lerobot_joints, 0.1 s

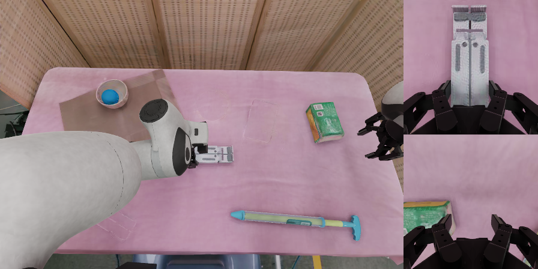R joints -10 25 -20 -111 15 129 1, 536 -527 124, -3 9 -100, -100 -10 2, 68. L joints -16 24 -7 -131 -32 158 48, 494 24 32, 0 -26 -96, -100 -6 2, 61. Camera 275 -8 762, 37 2 -93, 7 -100 1
{"right_j1.pos": -10.1, "right_j2.pos": 25.0, "right_j3.pos": -19.8, "right_j4.pos": -110.9, "right_j5.pos": 15.3, "right_j6.pos": 129.5, "right_j7.pos": 1.0, "right_grip.pos": 80, "left_j1.pos": -16.2, "left_j2.pos": 24.3, "left_j3.pos": -6.8, "left_j4.pos": -131.0, "left_j5.pos": -31.6, "left_j6.pos": 158.2, "left_j7.pos": 48.5, "left_grip.pos": 72}

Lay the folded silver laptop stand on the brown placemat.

{"right_j1.pos": -13.4, "right_j2.pos": 34.4, "right_j3.pos": -16.8, "right_j4.pos": -97.1, "right_j5.pos": 18.8, "right_j6.pos": 124.1, "right_j7.pos": -1.6, "right_grip.pos": 80, "left_j1.pos": -16.7, "left_j2.pos": 26.3, "left_j3.pos": -6.9, "left_j4.pos": -129.7, "left_j5.pos": -31.5, "left_j6.pos": 159.6, "left_j7.pos": 48.0, "left_grip.pos": 25}
